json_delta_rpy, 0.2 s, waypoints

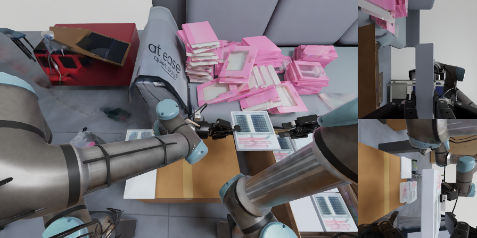R 363 -424 227, -1 94 -34, 0 34 94, 73. L 364 -246 222, 0 -100 -1, 0 -1 100, 25. Camera 67 -28 778, 53 2 -85, 2 -100 -1

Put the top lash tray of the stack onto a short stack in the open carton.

{"right": {"position": {"x": 3.6, "y": 21.4, "z": -1.1}, "rotation": {"roll": 14.9, "pitch": -0.1, "yaw": 0.5}, "grip": 0.63}, "left": {"position": {"x": 0.0, "y": -0.1, "z": -0.1}, "rotation": {"roll": 0.0, "pitch": 0.1, "yaw": 0.0}, "grip": 0.00}}
